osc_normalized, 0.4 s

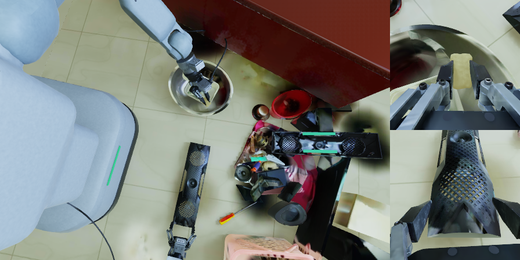R 359 -168 68, -3 80 -60, 100 5 1, 83. L 341 373 127, 49 -39 -78, -56 -83 6, 20. Camera 357 65 1002, -5 19 -98, 97 23 0

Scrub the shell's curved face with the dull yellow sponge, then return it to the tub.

[0.008, -0.139, 0.529, -0.004, -0.005, -0.001, -0.61, -0.047, 0.521, -0.316, 0.161, 0.135, 0.421, 0.91]
